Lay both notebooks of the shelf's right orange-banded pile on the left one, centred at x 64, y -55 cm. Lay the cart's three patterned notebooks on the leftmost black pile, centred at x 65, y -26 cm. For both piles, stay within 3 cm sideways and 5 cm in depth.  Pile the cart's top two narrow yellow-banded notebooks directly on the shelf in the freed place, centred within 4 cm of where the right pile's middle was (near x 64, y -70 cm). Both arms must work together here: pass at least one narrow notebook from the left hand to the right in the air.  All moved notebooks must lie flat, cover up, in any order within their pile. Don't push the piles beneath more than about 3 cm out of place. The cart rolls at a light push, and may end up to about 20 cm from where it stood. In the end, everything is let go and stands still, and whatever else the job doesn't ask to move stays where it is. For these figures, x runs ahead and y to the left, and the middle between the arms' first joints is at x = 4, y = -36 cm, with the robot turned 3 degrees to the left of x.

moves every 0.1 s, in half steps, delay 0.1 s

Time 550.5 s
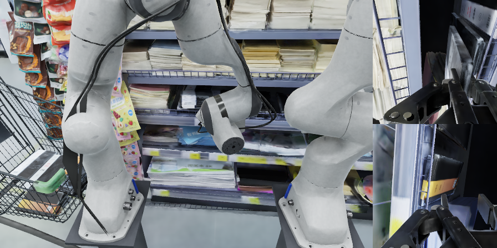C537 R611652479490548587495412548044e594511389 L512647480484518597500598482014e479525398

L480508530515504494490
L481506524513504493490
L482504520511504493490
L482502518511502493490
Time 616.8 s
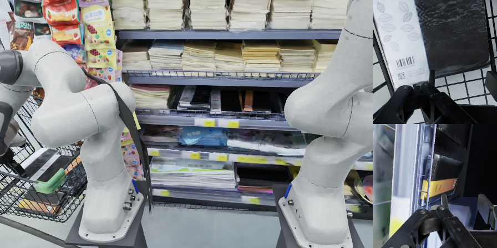C537 R611652479490548587495412548044e594511389 L293726457512599508583494445068e373584438

L504484521524548503500
L506482521524550505505
L508480521524550505505
L512480522524550505506
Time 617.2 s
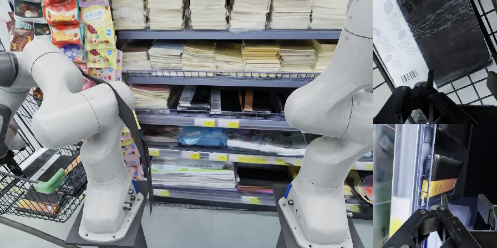C537 R611652479490548587495412548044e594511389 L292726459512598513569501427073e371583435

L514480520524550505500
L516482518524550505500
L518482516522552505500
L522482515522552505500
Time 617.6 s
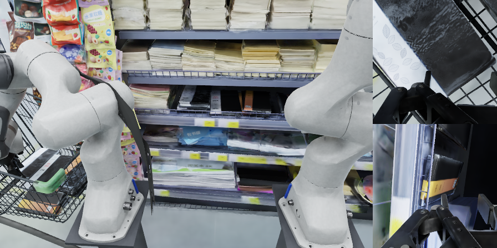C537 R611652479490548587495412548044e594511389 L293726461513598518550509414077e369583433

L522482515521552507500
L524482515521552507507
L527480513521552507507
L529480509523552507505
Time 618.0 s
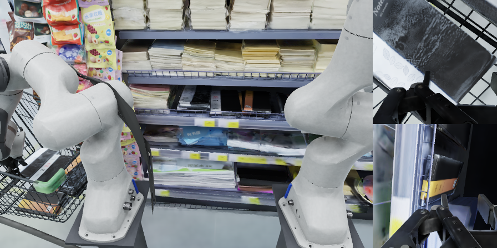C537 R611652479490548587495412548044e594511389 L294727463514597522528517406081e368582430

L531480508523552507500
L532478506523552507500
L532478504523554507500
L532478504523554507500
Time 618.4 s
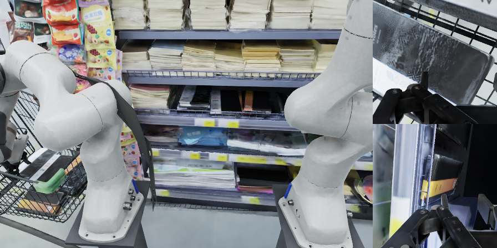C537 R611652479490548587495412548044e594511389 L296727464516595526504526404084e366581427

L532478502523554507500
L530482502520540504500
L526488503514526502500
L524490505510516499500
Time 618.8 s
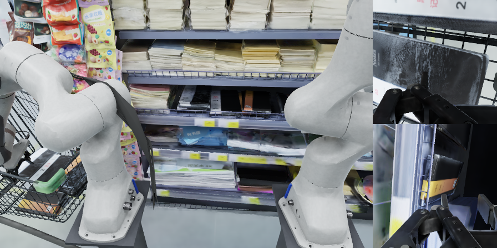C537 R611652479490548587495412548044e594511389 L297727464518594530483533407084e364581424

L524494505508510499500
L524500505506508499500
L524500505506508499500
L524500505506508499500
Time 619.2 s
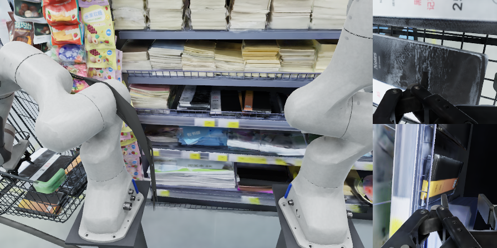C537 R611652479490548587495412548044e594511389 L297727464518594530481533408084e364580424

L524500505506508499500
L524500505506508497500
L524500505506508497500
L524500505506508497500
L524500505506508497500
L524500505506506497500
L524500505506506497500
L524500505506504497500
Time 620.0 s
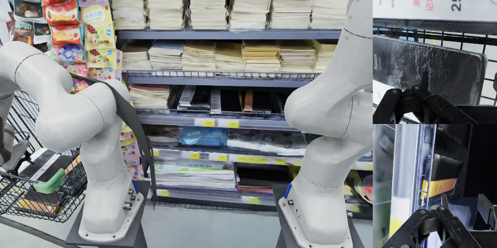C537 R611652479490548587495412548044e594511389 L298727464519594530479534408084e363580423

L524500505506504497500
L522500505504504496500
L522500505504504496500
L522500505504504496500
L522496505504504496500
L520492504504504496500
L519490506504504496500
L519488506504504496500
L519488506504504496500
L519488506504504496500
L519488506504504496500
L519488506504504496500
L518488504504504498500
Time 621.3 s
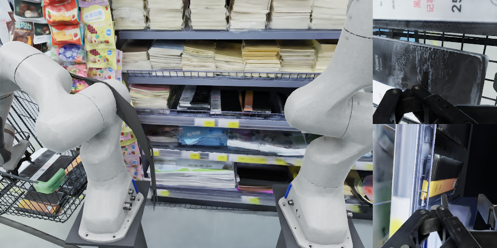C537 R611652479490548587495412548044e594511389 L298727464519593531479534409084e363580423

L512488501
L506490499
L498492498
L494492497
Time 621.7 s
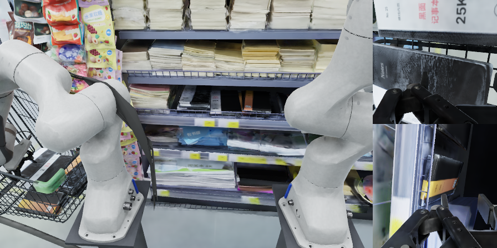C537 R611652479490548587495412548044e594511389 L301727465521593532478536409084e363578423

L494494499
L496498502
L498500502
hold
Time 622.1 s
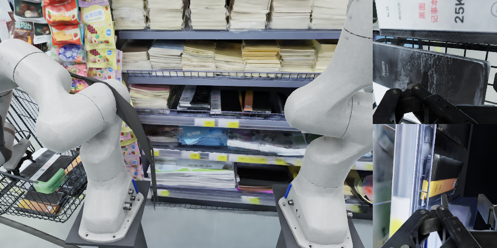C537 R611652479490548587495412548044e594511389 L300725464520593532478536409084e363578422

hold
hold
hold
hold
hold
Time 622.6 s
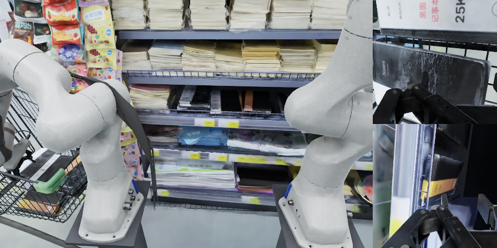C537 R611652479490548587495412548044e594511389 L301726465520592532478536410084e363578422

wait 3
L500504500
L500506500
L500508500
L500508500
L500510500
L500510500
L498510500
L498510500
L498508502
L496508502
L496506502
L494504503
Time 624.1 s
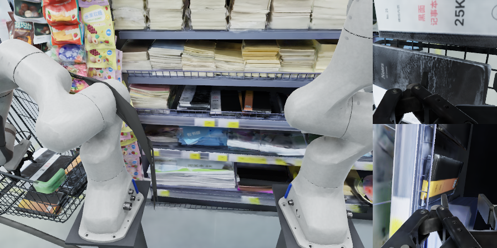C537 R611652479490548587495412548044e594511389 L301726464521592532478536410084e363578422

L492502503
L492502503
L494502501
L496502502
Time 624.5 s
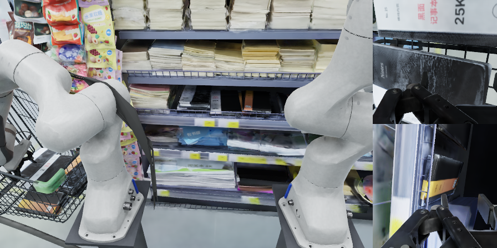C537 R611652479490548587495412548044e594511389 L301727465520593532478536410084e363578423

hold
hold
hold
hold
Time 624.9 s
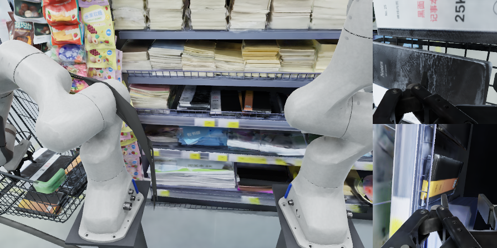C537 R611652479490548587495412548044e594511389 L300727465520593532478536410084e363579423

hold
L502500498
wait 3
L504502498
L504504498
L504504498
L504506498
L504508498
L504510498
L506512501
L506514501
L506514501
L506514501
L506514501
L506514501
L506514501
L506514501
L506514501
L506514501
L506514501
L506514501
L506514501
L506514501
L506514501
L504510500500498502500
L502504498501496506500
L504504498503496510500
L508504497503496512500
L513504495503498512500
L517504494503498510500
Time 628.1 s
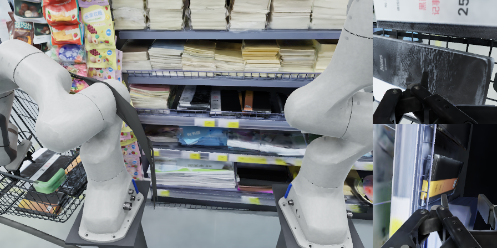C537 R611652479490548587495412548044e594511389 L299727465514593534479536409084e363578423

L519504492503500508500
L521506492
L523506493
L525506493
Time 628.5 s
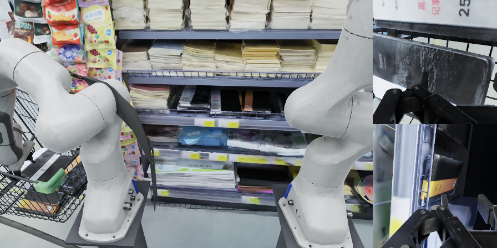C537 R611652479490548587495412548044e594511389 L298727465509594534479535409084e364577423

L525508493
L525510493
L523512493
L523514495
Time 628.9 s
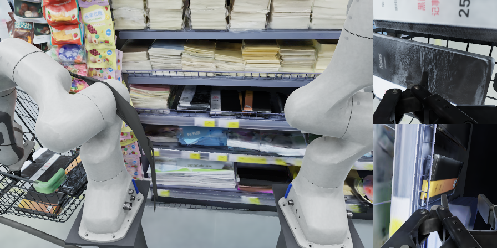C537 R611652479490548587495412548044e594511389 L298727465508594534479535409084e364577423

L523514495
L523514495
L523514495
L523514495
L523514495
L523514495
L523514495
L523514495
L523514495
L523514495
L523514495
L523514495
L523514495
L515506496499504494500
L509498495497504494500
L509498495491506491500
L509498493487508488500
L509498493484508486500
L508500497482508486500
L506502499481506488500
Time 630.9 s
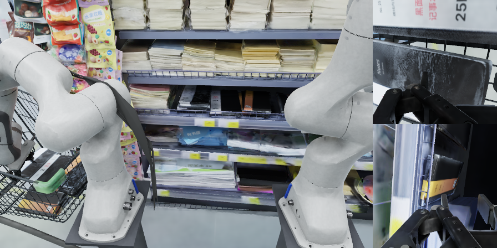C537 R611652479490548587495412548044e594511389 L300727465512595530476532408084e365577425

L504502500481504492500
L502500500487502492500
L502500498491500495500
L502498498493500493500
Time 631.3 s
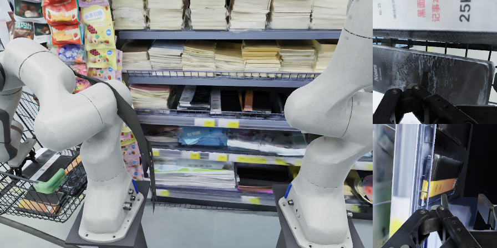C537 R611652479490548587495412548044e594511389 L300728466515596523475527407084e367579428

L502498496495500493500
L502498498495500493500
L504498498495500495500
L505498505495500495500
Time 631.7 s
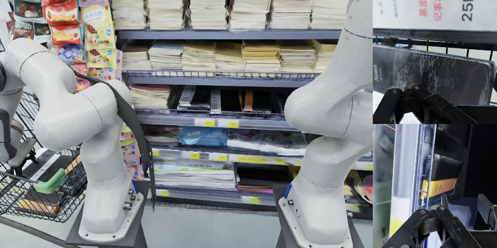C537 R611652479490548587495412548044e594511389 L300728466515596523475526407084e367579429

L507498509496500496500
L508498515496500496500
L510498519496500496500
L511498523496500496500
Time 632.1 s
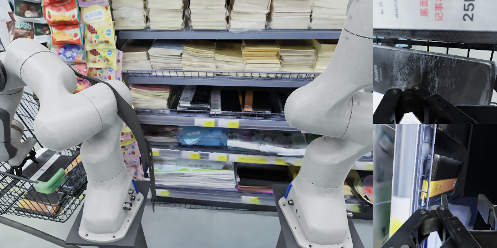C537 R611652479490548587495412548044e594511389 L300728466515596522475526407084e367579429

L513498530
L513498530
L513498530
L515496530
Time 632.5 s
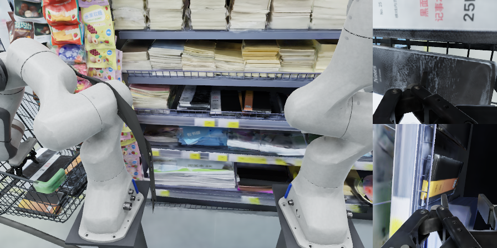C537 R611652479490548587495412548044e594511389 L300728466515597521475524406084e368580430

L515494530
L515492528
L517490528
L517486528
L519484528
L521482529
L521480527
L521478527
L523476527
L523474527
L525472527
L527470525501500494500
L527468525501500494500
L527468525501500494500
L527468525501500494500
L527468525501500494500
L527468525501500494500
L527468525501500494500
L527468525501500494500
L527468525501500494500
L527468525501500494500
L527468525501498494500
L527468525501498494500
L527468525501498494500
L527470525501500494500
L525472527501500494500
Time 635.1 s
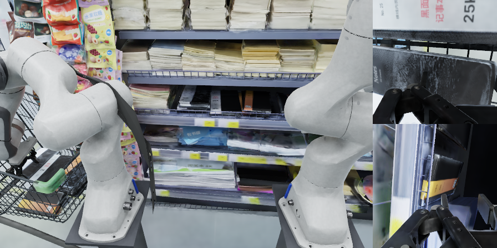C537 R611652479490548587495412548044e594511389 L301728466515597520475524406084e368579430

L525474527501500494500
L525476527501498494500
L525476527503498494500
L525476527503498494500
L525476527503498494500
L525476527503498494500
L523476527503498494500
L523476527503498494500
L523476527503498494500
L523476527503498494500
L500500500500500500500
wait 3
L498494498502500496500
L497490494503502494500
L491474487505502493486
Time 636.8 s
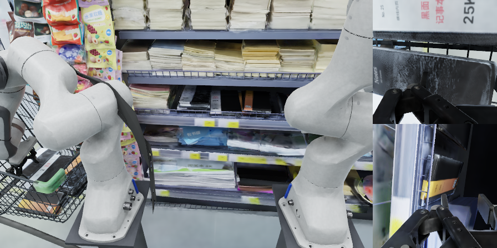C537 R611652479490548587495412548044e594511389 L301727466515597520474523406084e368578430

L488460482505502493486
L488450497507502493464
L496446516507502493474
L503456541507502495460
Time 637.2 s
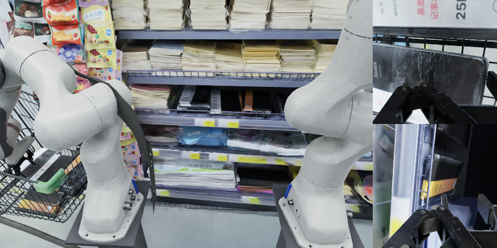C537 R611652479490548587495412548044e594511389 L299725464516597520475524406066e367577428

L514466568509502493460
L522474607513500493460
L530478638515500492461
L531478647517498492471
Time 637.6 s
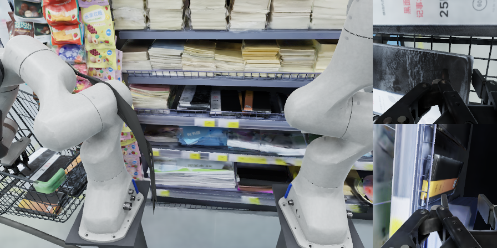C537 R611652479490548587495412548044e594511389 L297724460516597517474521406030e367577428

L534476655519498492480
L537474663521498490489
L538472672523498491500
L538472672523498491500
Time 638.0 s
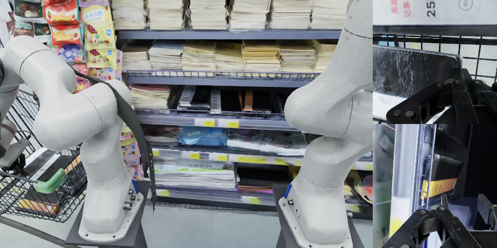C537 R611652479490548587495412548044e594511389 L296725457515598515473519406006e367577428

L538472672523496491500
L538472672523496491500
L538472672525496491500
L538472672525496491500
L538472672525496491500
L538472672525496491500
L538472672525496491500
L538472672525496491500
L500500500500500500500
hold
L499498492
L499498494
L494496485
L492496485
L494496485
L490488485508498497495
L488480482517496494514
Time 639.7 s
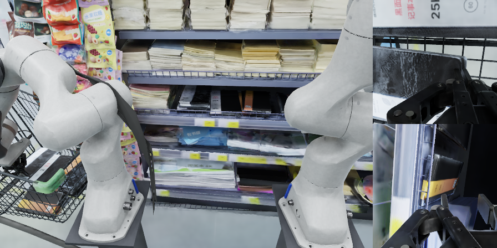C537 R611652479490548587495412548044e594511389 L297725458516598515473519406005e367577428

L488472484519496492500
L489466489517498494500
L496464502513500493487
L504468517511502495480
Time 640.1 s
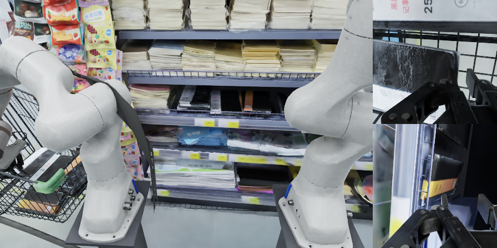C537 R611652479490548587495412548044e594511389 L295723456516596521476524406019e365576424

L515476544509502495483
L523484563509502495492
L527490580507502495500
L526492590504500496500
